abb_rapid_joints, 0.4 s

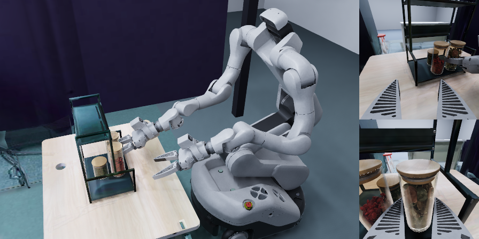R joints -32 8 -22 -78 14 -29 -33, 757 -56 72, 90 -8 -43, -10 -100 -1, 73. L joints 60 16 -3 -129 -10 54 -15, 606 186 129, 85 -28 -45, -32 -95 0, 98. Base. Camera 844 1191 1084, -27 -78 -56, -95 32 0
T_ROB_R: MoveAbsJ [-32.0,8.2,-21.9,-77.7,13.6,-29.1,-33.2], vmax, fine, tool0;
T_ROB_R: g_MoveTo 72.9;
T_ROB_L: MoveAbsJ [60.2,15.5,-3.2,-129.4,-10.2,54.2,-15.3], vmax, fine, tool0;
T_ROB_L: g_MoveTo 97.6;
Set_base [0.0,0.0,0.0];

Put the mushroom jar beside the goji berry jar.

T_ROB_R: MoveAbsJ [-31.9,8.0,-21.9,-77.7,13.6,-29.1,-33.2], vmax, fine, tool0;
T_ROB_R: g_MoveTo 69.5;
T_ROB_L: g_MoveTo 98.9;
Set_base [0.0,-0.1,0.0];
